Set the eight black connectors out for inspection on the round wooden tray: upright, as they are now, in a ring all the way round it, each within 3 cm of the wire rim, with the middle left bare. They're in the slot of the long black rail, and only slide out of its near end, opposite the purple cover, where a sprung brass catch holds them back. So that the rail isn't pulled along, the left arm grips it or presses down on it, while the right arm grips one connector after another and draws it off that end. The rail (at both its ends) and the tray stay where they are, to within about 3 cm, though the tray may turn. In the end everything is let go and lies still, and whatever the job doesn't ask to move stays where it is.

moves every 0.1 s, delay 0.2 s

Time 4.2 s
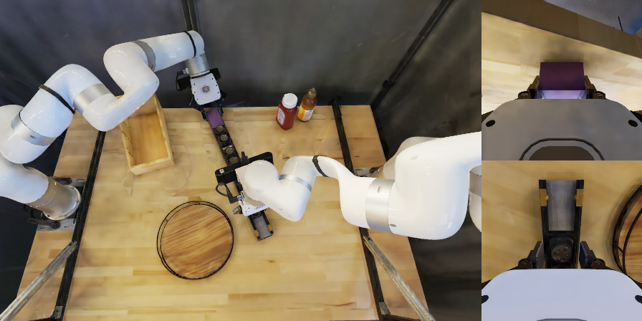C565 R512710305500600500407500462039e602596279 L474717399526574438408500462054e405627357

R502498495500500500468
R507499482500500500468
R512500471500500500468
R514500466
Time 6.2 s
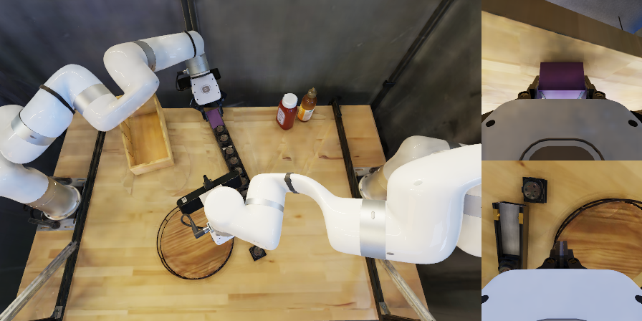C565 R487697286501600500416500445000e593602276 L474717399526574438408500462054e405627357

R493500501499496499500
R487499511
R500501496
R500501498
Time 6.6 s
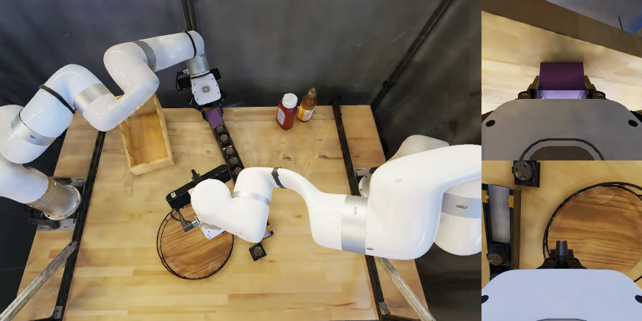C565 R487697286500600500416500445000e589604277 L474717399526574438408500462054e405627357

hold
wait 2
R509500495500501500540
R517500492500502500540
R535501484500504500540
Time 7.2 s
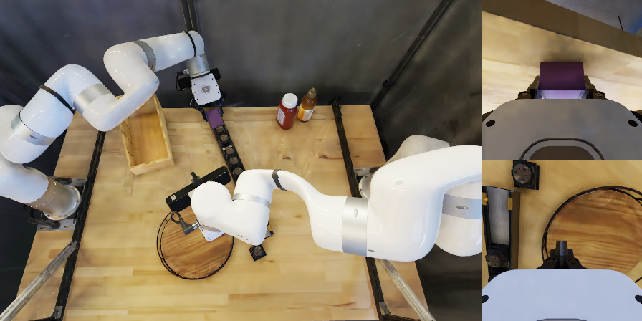C565 R488697285500600500416500446007e592603276 L474717399526574438408500462054e405627357

R548501479500505500522
R553507476500504499509
R549513481500505499500
R532524489500504500500
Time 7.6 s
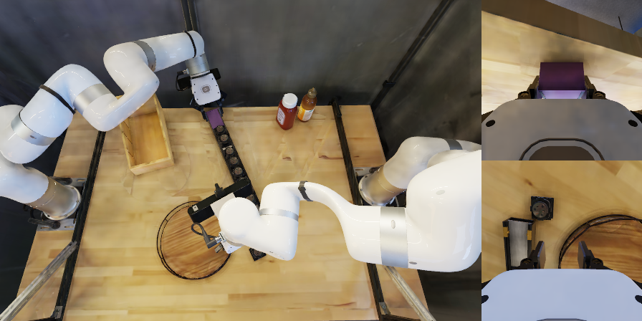C565 R508699275500600500413500452048e605601274 L474717399526574438408500462054e405627357

R516532496500503500500
R508528501
R505521501
R501510501
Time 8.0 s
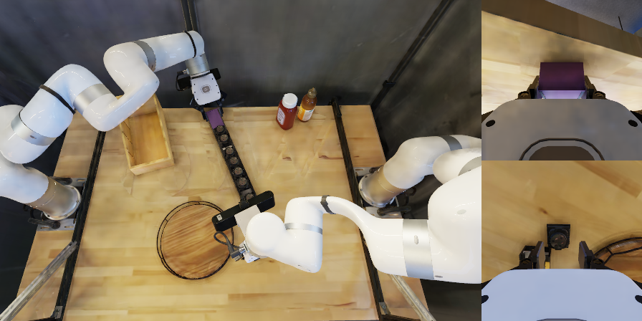C565 R514709273500600500411500455048e611601272 L474717399526574438408500462054e405627357

R501504501
hold
hold
R499504502
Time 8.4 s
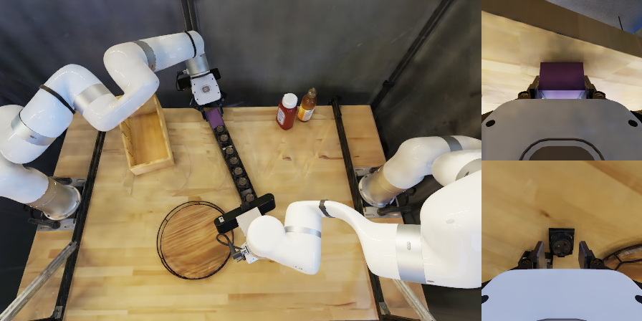C565 R514712273500600500411500455048e610603270 L474717399526574438408500462054e405627357

R499509504
R500512503
R501512501
R501508500
R501505500
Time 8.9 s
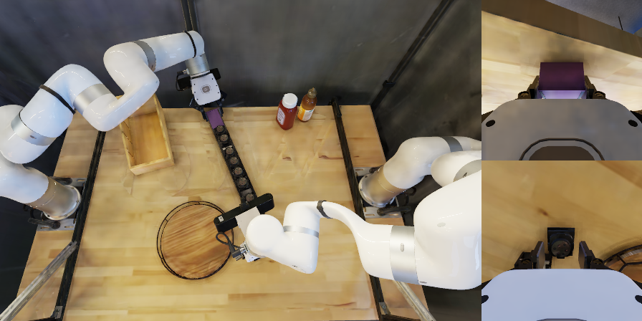C565 R514716274500600500411500455048e609604270 L474717399526574438408500462054e405627357

R500502500501500500460
R500500500501500500460
R500499500500500500463
R500499501500500500468
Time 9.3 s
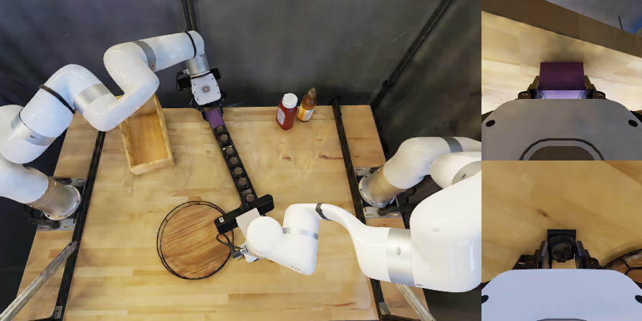C565 R514717274500600500411500455032e608604269 L474717399526574438408500462054e405627357

R500492501500500500468
R500484500500500500468
R499466500
R499453500
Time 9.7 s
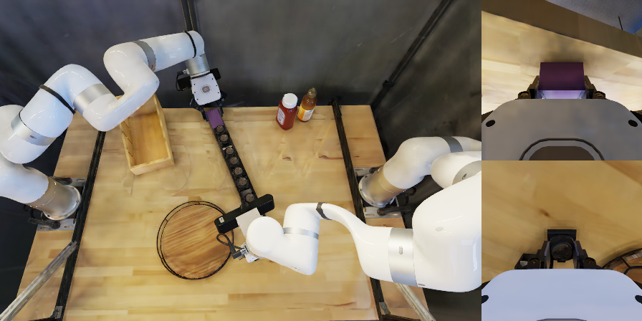C565 R514714274501600501411501455032e610603270 L474717399526574438408500462054e405627357

R486458503499499502490
R476470508499498502490
R462485515500496501490
R450495518500494500490
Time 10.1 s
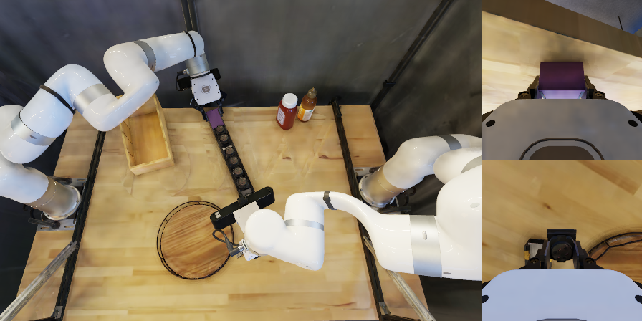C565 R510699276500600501412501453032e609600273 L474717399526574438408500462054e405627357

R446501520500493500490
R445501517500492500490
R444500517500493500490
R443500518500493501490
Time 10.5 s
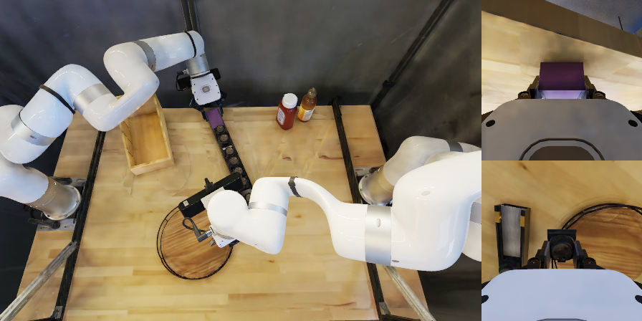C565 R489697284500600500417501444032e591605275 L474717399526574438408500462054e405627357

R444501518500492501490
R444501518500492500490
R446503517501493500490
R447505517501493501490
